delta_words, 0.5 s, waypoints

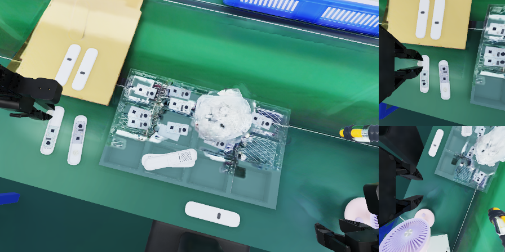R 323 558 -78, -2 98 17, 99 0 13, 49. L -405 637 224, 0 100 0, -13 0 -99, 17. Camera 692, 1 96 27, 100 -1 0

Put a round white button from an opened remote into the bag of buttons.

R tipaway 0 open 1 L right 193 up 23 near 16 tipaway 2 ccw 12 tipright 3 close 14
